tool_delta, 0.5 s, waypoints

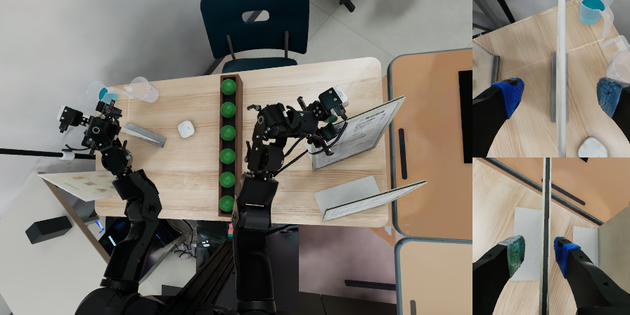R 127 585 109, 76 64 7, 36 -33 -88, 26. L -564 572 137, -69 69 24, 37 5 93, 66. Camera 850, -22 97 5, 97 22 0

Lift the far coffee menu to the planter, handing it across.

R530512482499506499474 L524498450483514512501
